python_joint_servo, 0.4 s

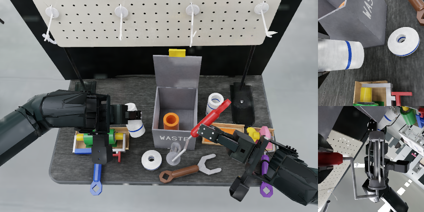R joints -55 -51 107 -91 61 20 -51, 452 -78 243, 38 90 21, -63 9 77, 22. L joints -59 40 -79 -76 -70 -36 -22, 555 129 134, 43 -39 -81, 18 92 -34, 50. Camera 145 -1 865, 52 5 -85, 1 -100 -5
right.servo_j([-0.965, -0.889, 1.873, -1.582, 1.064, 0.357, -0.883])
right.gripper.move(0.022)
left.servo_j([-1.035, 0.691, -1.379, -1.333, -1.229, -0.626, -0.376])
left.gripper.move(0.050)

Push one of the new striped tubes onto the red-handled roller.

right.servo_j([-1.052, -0.855, 1.910, -1.468, 1.458, 0.422, -1.033])
right.gripper.move(0.000)
left.servo_j([-1.057, 0.738, -1.330, -1.281, -0.935, -0.813, -0.413])
left.gripper.move(0.009)
